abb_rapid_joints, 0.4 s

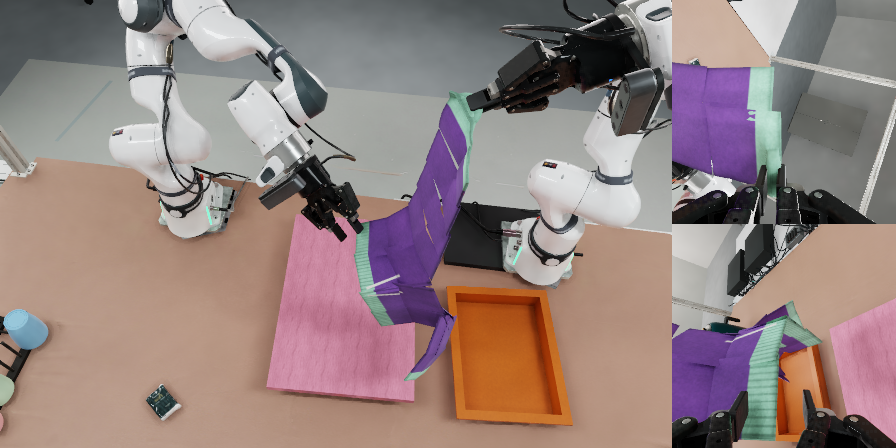R joints 12 -39 53 -141 65 162 34, 257 0 452, 44 67 -60, -5 -65 -76, 51. L joints -22 -27 -4 -87 -47 109 -64, 332 165 889, 26 -87 -41, 37 -30 88, 11. Camera 854 64 1334, -57 -9 -82, -16 99 0
T_ROB_R: MoveAbsJ [12.0,-39.4,52.9,-140.9,65.3,161.8,33.8], vmax, fine, tool0;
T_ROB_R: g_MoveTo 50.5;
T_ROB_L: MoveAbsJ [-22.0,-26.8,-4.3,-86.7,-47.0,109.4,-63.6], vmax, fine, tool0;
T_ROB_L: g_MoveTo 11.5;

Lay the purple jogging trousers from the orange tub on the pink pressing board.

T_ROB_R: MoveAbsJ [12.5,-36.8,52.9,-140.0,65.6,162.9,32.2], vmax, fine, tool0;
T_ROB_R: g_MoveTo 50.3;
T_ROB_L: g_MoveTo 0.1;
